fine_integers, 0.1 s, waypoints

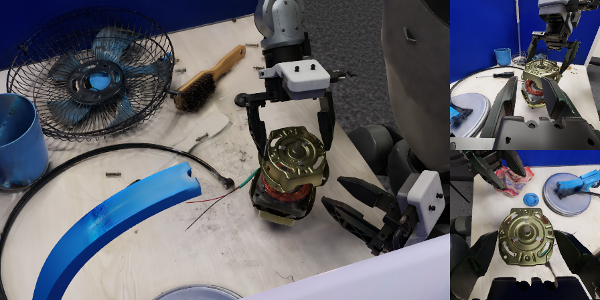R 197 18 149, 7 70 -72, 100 -7 3, 80. L 178 109 158, 55 -83 3, -83 -56 -4, 34. Camera 418 430 668, -19 -63 -75, -96 29 0
19716,1843,14942,-18349,-17334,-7756,8045,17795,10894,15819,15881,-8884,16767,3372

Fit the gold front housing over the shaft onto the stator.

19834,1842,14471,-18250,-17368,-7824,3952,17741,10873,15792,15858,-8995,16709,3358
